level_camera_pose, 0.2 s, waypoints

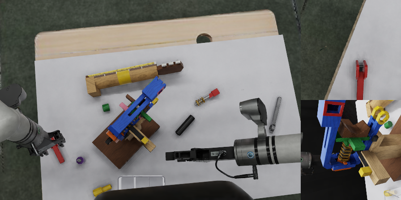R 63 793 19, -89 45 -5, 45 89 -4, 62. L -259 896 47, 5 99 -13, 88 1 48, 39. Camera 1018, 0 98 19, 100 0 0
R516698255411545495545589496062 L435724262505599487588501548039

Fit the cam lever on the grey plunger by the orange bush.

R516698255411545495545589496063 L434726261506599489588500548039
